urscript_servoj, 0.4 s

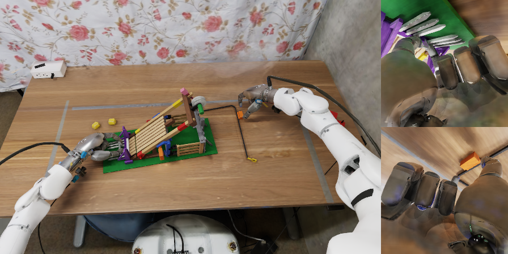R joints -11 -47 -54 -59 -29 18 20, 686 -274 41, 0 11 -99, -100 -5 0, 51, tips -51 -134 242, -47 -195 242, -19 -148 138, 2 -149 134, 22 -157 126. L joints 56 41 12 -71 22 -32 -5, 544 234 27, 13 -65 -75, 98 19 1, 15, tips -68 157 223, -69 181 225, -35 155 127, -17 158 124, 2 165 116. Camera 33 -8 896, 56 -3 -83, -6 -100 0
servoj([-0.1881, -0.8226, -0.9386, -1.0373, -0.5094, 0.3116, 0.3540]) # right
rq_move(117) # right
set_thumb([-0.051, -0.134, 0.242]) # right
set_index([-0.047, -0.195, 0.242]) # right
set_middle([-0.019, -0.148, 0.138]) # right
set_ring([0.002, -0.149, 0.134]) # right
set_little([0.022, -0.157, 0.126]) # right
servoj([0.9760, 0.7081, 0.2177, -1.2337, 0.3773, -0.5617, -0.0878]) # left
rq_move(214) # left
set_thumb([-0.068, 0.157, 0.223]) # left
set_index([-0.069, 0.181, 0.225]) # left
set_middle([-0.035, 0.155, 0.127]) # left
set_ring([-0.017, 0.158, 0.124]) # left
set_little([0.002, 0.165, 0.116]) # left

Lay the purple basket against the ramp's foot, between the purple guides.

servoj([-0.1880, -0.7842, -0.9559, -0.9690, -0.5310, 0.3201, 0.3090]) # right
rq_move(133) # right
set_thumb([-0.049, -0.137, 0.241]) # right
set_index([-0.047, -0.194, 0.242]) # right
set_middle([-0.019, -0.147, 0.138]) # right
servoj([0.9694, 0.7017, 0.2227, -1.2111, 0.3818, -0.5827, -0.0717]) # left
rq_move(190) # left
set_thumb([-0.070, 0.153, 0.225]) # left
set_index([-0.069, 0.182, 0.225]) # left
